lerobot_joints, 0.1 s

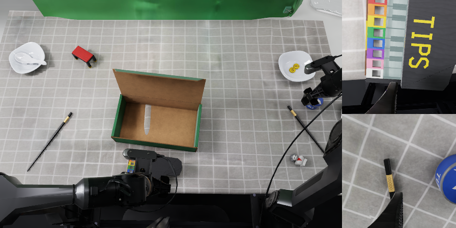R joints -27 109 -83 4 66 -52, 347 -456 79, 5 2 -100, 40 -92 0, 82. L joints -84 76 -48 9 64 -80, 61 85 102, 13 -2 -99, -9 -100 1, 78. Camera 2 2 856, 34 2 -94, 2 -100 -2
{"right_j1.pos": -27.4, "right_j2.pos": 109.3, "right_j3.pos": -82.8, "right_j4.pos": 4.2, "right_j5.pos": 65.9, "right_j6.pos": -52.2, "right_grip.pos": 82, "left_j1.pos": -83.9, "left_j2.pos": 75.6, "left_j3.pos": -48.0, "left_j4.pos": 9.0, "left_j5.pos": 64.5, "left_j6.pos": -80.5, "left_grip.pos": 78}

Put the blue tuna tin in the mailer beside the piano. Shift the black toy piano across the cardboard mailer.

{"right_j1.pos": -28.7, "right_j2.pos": 110.5, "right_j3.pos": -84.8, "right_j4.pos": 4.8, "right_j5.pos": 65.4, "right_j6.pos": -54.6, "right_grip.pos": 83, "left_j1.pos": -84.0, "left_j2.pos": 75.6, "left_j3.pos": -48.0, "left_j4.pos": 9.0, "left_j5.pos": 64.5, "left_j6.pos": -80.5, "left_grip.pos": 78}
